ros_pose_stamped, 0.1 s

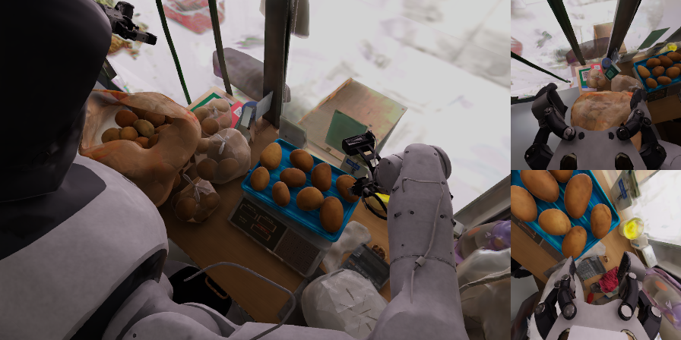R 535 -319 269, 29 24 -93, 81 -58 10, 78. L 460 350 489, 79 -21 -57, -26 -97 1, 120. Camera 60 -326 958, 42 33 -85, 61 -79 0
right_pose: {position: {x: 0.5345, y: -0.3185, z: 0.2688}, orientation: {x: -0.868, y: -0.458, z: -0.189, w: 0.040}}
right_gripper: {position: 0.0781}
left_pose: {position: {x: 0.4602, y: 0.3496, z: 0.4890}, orientation: {x: 0.879, y: -0.113, z: 0.458, w: 0.063}}
left_gripper: {position: 0.1202}

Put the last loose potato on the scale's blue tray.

finished: true
